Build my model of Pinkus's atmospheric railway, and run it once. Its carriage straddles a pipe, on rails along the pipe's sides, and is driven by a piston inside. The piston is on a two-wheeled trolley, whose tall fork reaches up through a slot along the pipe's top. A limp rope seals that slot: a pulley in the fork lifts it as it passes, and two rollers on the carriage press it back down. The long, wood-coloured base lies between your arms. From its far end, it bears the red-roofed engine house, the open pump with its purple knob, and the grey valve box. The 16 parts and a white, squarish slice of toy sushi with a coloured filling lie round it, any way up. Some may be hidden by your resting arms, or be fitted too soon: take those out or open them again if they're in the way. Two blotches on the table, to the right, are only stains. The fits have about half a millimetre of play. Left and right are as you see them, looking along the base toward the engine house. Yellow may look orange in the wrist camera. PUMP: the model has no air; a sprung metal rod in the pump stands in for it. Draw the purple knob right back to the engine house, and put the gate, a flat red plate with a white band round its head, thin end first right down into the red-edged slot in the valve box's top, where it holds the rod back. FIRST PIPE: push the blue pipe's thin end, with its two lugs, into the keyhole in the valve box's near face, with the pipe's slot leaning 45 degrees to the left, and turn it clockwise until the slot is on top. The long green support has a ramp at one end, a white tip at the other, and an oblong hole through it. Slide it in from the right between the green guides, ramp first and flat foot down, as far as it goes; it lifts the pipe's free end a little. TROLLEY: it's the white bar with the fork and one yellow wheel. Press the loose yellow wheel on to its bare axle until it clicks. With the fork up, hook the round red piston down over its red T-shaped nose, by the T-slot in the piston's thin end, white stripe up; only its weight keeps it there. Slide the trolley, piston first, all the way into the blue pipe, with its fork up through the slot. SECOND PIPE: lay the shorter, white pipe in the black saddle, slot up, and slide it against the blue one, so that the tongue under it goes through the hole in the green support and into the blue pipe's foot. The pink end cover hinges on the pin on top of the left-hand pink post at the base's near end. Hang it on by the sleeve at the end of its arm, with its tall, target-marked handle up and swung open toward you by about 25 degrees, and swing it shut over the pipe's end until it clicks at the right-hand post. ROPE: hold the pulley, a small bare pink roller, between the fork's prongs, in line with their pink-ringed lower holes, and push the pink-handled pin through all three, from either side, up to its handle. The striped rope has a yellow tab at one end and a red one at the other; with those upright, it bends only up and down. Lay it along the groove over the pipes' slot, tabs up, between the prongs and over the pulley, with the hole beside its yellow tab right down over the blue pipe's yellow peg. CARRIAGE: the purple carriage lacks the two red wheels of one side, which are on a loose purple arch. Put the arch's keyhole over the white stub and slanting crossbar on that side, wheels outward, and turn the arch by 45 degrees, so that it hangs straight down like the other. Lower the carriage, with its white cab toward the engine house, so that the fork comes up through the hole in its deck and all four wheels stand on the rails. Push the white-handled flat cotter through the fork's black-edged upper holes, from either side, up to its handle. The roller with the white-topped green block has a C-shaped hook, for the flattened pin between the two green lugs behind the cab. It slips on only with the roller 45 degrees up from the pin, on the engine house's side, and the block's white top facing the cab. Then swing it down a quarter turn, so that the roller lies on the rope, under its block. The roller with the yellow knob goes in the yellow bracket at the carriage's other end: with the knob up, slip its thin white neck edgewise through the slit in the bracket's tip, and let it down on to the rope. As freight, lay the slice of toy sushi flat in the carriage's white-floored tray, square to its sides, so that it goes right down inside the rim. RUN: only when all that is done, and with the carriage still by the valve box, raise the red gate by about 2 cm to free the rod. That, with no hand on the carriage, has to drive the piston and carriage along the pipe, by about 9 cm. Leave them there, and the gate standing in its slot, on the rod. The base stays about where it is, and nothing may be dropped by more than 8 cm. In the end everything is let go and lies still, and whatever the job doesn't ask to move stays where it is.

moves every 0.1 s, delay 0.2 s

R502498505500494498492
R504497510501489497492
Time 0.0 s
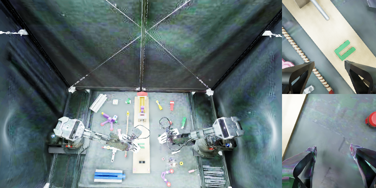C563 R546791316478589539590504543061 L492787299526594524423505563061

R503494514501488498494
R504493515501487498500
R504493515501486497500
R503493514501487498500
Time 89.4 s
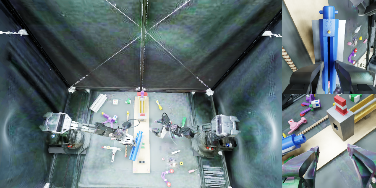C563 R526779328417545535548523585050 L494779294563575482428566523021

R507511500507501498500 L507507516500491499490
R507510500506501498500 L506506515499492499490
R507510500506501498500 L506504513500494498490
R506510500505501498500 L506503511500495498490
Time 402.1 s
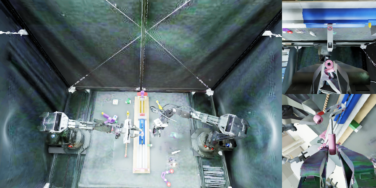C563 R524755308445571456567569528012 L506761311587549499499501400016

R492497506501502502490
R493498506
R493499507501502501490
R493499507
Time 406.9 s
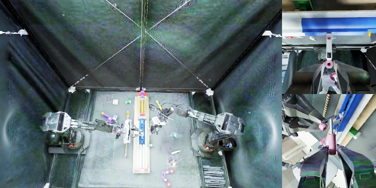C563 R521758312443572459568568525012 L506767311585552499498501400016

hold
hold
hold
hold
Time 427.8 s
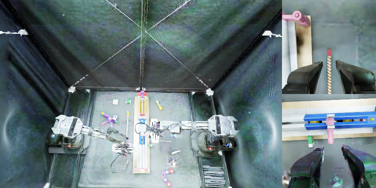C563 R520771311471596500500500600030 L478786281500597475600500498026

hold
hold
hold
hold
hold
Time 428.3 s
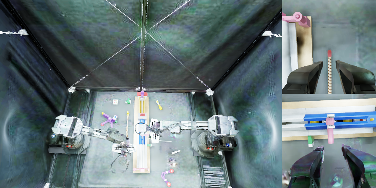C563 R519771311471596500500500600030 L478785281500597475600500497026

L500509498
L500516496
L499519494
L497519495
L496517497500499501500
L496514498
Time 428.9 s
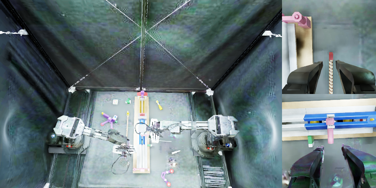C563 R519771311471596500500500600030 L479789279500597474600499498026

L496512499
L496509499
L496509499
L496510499
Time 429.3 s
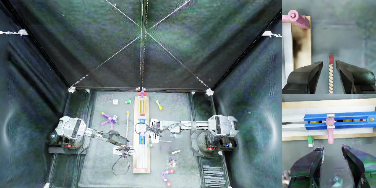C563 R519771311471596500500500600030 L479793278501597474600499499026

L496511499
L496509499
L496506500
L496504501
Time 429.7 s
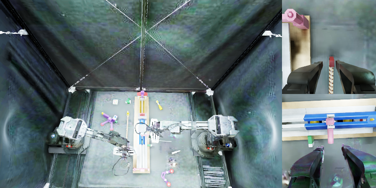C563 R519771311471596500500500600030 L479795277501597474600499499026

L495503501
L495503501
L497502501
hold
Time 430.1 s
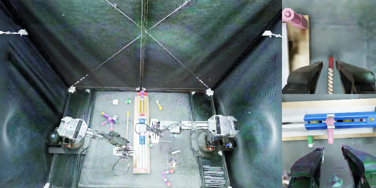C563 R519771311471596500500500600030 L478796277500597474600500499026

hold
hold
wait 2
L500500500500500500474
L500500500500500500474
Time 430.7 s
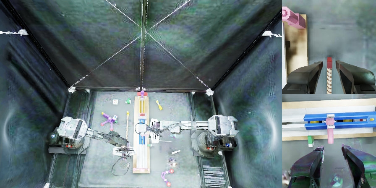C563 R519771311471596500500500600030 L478796278499597474600500499026

L501499499500500500487
L500499500500500500492
L500500500500500500492
L500500500500500500492
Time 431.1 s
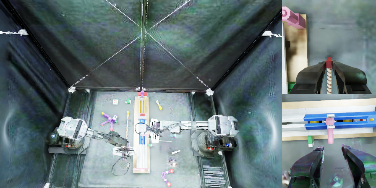C563 R519771311471596500500500600030 L478796278499597474600500499009

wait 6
R502498503498498502506 L500494500498500500492
R504494504496495504506 L500488501497500500492
R507493507494494506500 L501482501495500499492
R510495507494495505500 L504478503494499498492
R509498504495497503500 L505481503495499498492
R508499503495497502500 L505482503496498498492
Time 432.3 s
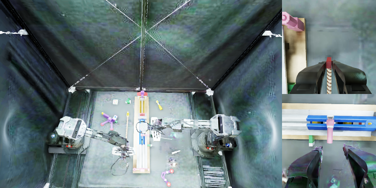C563 R520768312466594494493504600036 L476794277498596471600501497009

R508500502495496502500 L506480503495498498492
R509499504495496503500 L506477503494499498492
R509499504495496503500 L506476503494499498492
R509499503495496502500 L505476503494499498492
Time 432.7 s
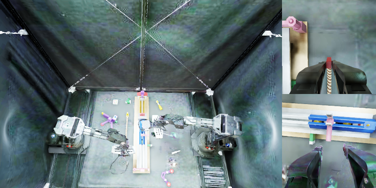C563 R521766313461591488487508599036 L476789277498594467600502497009

R509499503494497502500 L506477502494499497492
R509500502495497501500 L506477503494499498492
R508500502495497502500 L506477503494499498492
R508501501495496502500 L505477503494499498492
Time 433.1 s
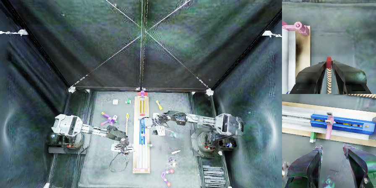C563 R522764315458589481481511597036 L476783278498592461600501497009

R508501500495496501500 L505476504494498498492
R507500501495497501500 L505476503494498498492
R507501500494497501500 L505476504494499498492
R507501501494496502500 L506475503494499498492
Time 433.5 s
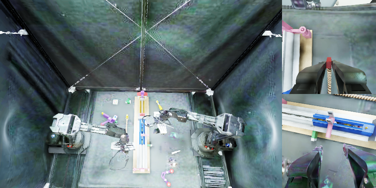C563 R524762316455586475475514596036 L476778278498589455600502498009

R507501500494496502500 L505475503494499498492
R506501499495497501500 L505476503494499497492
R505501498495497501500 L505476503494499497492
R504501497494496502500 L505476503494499498492
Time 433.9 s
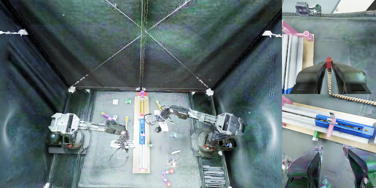C563 R524761317453583469469517594036 L476772278497587450600502498009

R505501499494496502500 L505475503494499498492
R504502499494496501500 L505475503494499498492
R504502499494496501500 L505475504494499498492
R503502497494496501500 L504476504493499498492
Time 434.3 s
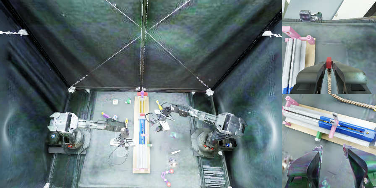C563 R525759317451579464463519591036 L476766279497583445600502498009

R501501498494497502500 L504476503493499498492
R499501497494496502500 L504475503494499497492
R499501497495496502500 L504475503494499497492
R498500498495496502500 L504475503494499498492
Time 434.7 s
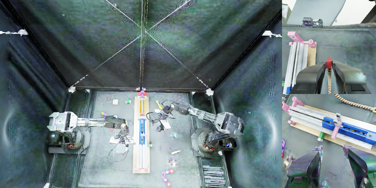C563 R526758316451576458458522588036 L476760279497579439600502498009

R498498498495496503500 L504475503494499498492
R498499498494496503500 L504475503493499498492
R497500497494496503500 L504476503493499498492
R496500496494496502500 L503475504494499498492
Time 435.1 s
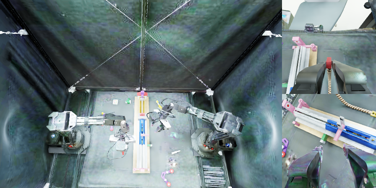C563 R525757316450572452452524585036 L476754279497576435600502498009

R495499496494496503500 L504475504494499498492
R495499495494496503500 L503475503494499498492
R495499495495496503500 L503475503493498498492
R496499496495496502500 L504475503493498498492
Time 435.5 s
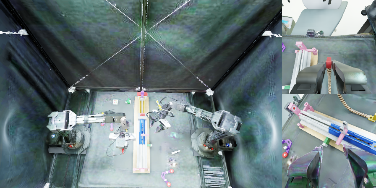C563 R524757314450568446447525581036 L476748280497571430600502497009

R495499496494496502500 L504475504493498498492
R495499495494496503500 L503475504494499498492
R494499494495496503500 L503476503494499498492
R494500494495496503500 L502476503494499498492
